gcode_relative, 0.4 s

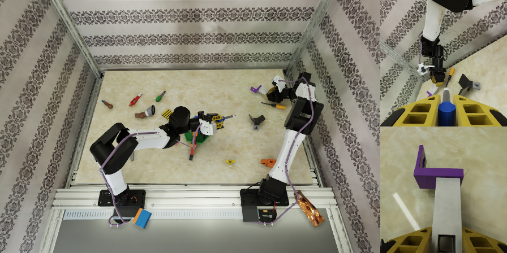R 552 -426 29, 49 60 -63, 75 -66 -4, 22. L 273 -117 216, 23 -97 -8, -74 -12 -67, 12. Camera -173 -11 966, 49 2 -87, 0 -100 -2

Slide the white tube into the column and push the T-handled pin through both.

T1 G91 G1 X0.4 Y-0.5 Z1.1 A0.1 B0.2 C0.0 S0.0
T2 G91 G1 X0.0 Y0.0 Z0.0 A0.0 B0.0 C0.0 S0.0
